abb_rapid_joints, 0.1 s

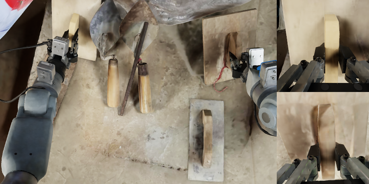R joints -23 47 -55 74 76 6 18, 598 -196 124, 77 22 -60, 23 -97 -7, 21. L joints 50 -73 -22 -45 -13 -17 15, 650 297 118, 94 -17 -30, -20 -98 -5, 19. Camera 98 65 1189, 32 2 -95, 6 -100 0
T_ROB_R: MoveAbsJ [-23.4,47.2,-54.9,73.9,75.9,5.9,18.4], vmax, fine, tool0;
T_ROB_R: g_MoveTo 21.0;
T_ROB_L: MoveAbsJ [49.7,-72.5,-22.2,-45.3,-13.2,-16.8,15.0], vmax, fine, tool0;
T_ROB_L: g_MoveTo 19.1;

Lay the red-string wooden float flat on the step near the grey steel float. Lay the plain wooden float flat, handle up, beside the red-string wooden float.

T_ROB_R: MoveAbsJ [-23.3,47.0,-54.8,74.2,75.9,5.8,18.6], vmax, fine, tool0;
T_ROB_R: g_MoveTo 0.0;
T_ROB_L: MoveAbsJ [50.0,-72.4,-22.1,-46.1,-12.0,-16.7,14.1], vmax, fine, tool0;
T_ROB_L: g_MoveTo 0.0;
